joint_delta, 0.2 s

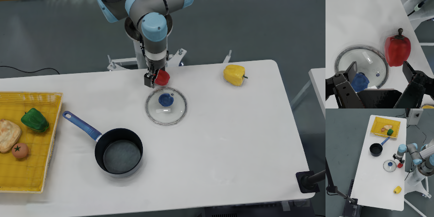R joints 144 -85 -132 -54 90 146, 328 223 88, 0 0 -100, -100 3 0, 87. Camera 841 521 1020, -39 -21 -90, -44 90 -2

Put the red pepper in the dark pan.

R558558421525498518501
